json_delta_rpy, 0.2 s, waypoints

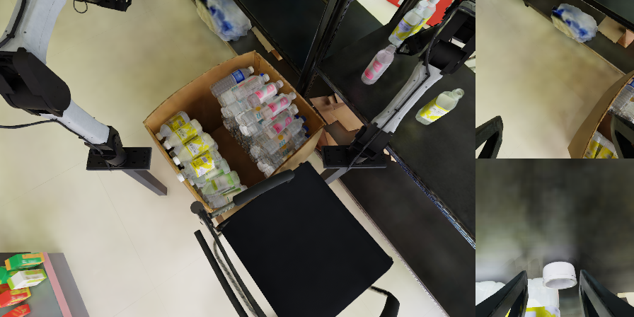R 435 -660 23, 35 22 -91, -48 88 3, 48. L 408 363 272, 66 -9 -74, -22 -97 -7, 98. Camera -291 2 829, 33 -1 -94, -1 -100 0

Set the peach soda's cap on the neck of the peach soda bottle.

{"right": {"position": {"x": 3.6, "y": 5.8, "z": 0.1}, "rotation": {"roll": -0.3, "pitch": 0.2, "yaw": 1.1}, "grip": 0.50}, "left": {"position": {"x": -0.1, "y": 0.0, "z": 0.1}}}
